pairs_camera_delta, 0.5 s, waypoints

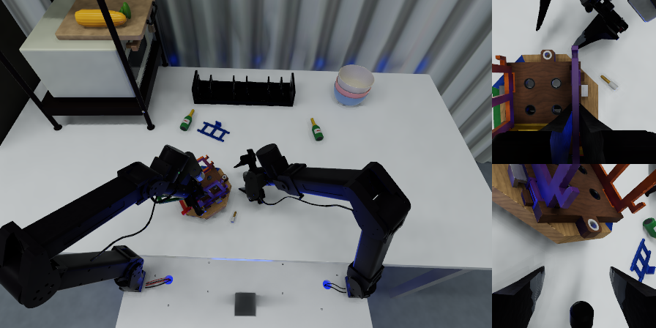R -20 44 933, -67 7 74, -20 -98 -9, 69. L -123 84 830, 48 23 85, 49 73 -47, 6. Camera 853, 1 -56 -83

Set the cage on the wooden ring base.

R: position x=+0 y=+0 z=+0 grip=+1 | L: position x=-9 y=+6 z=+0 rotation rx=+0.1 ry=+0.1 rz=-0.1 grip=-6
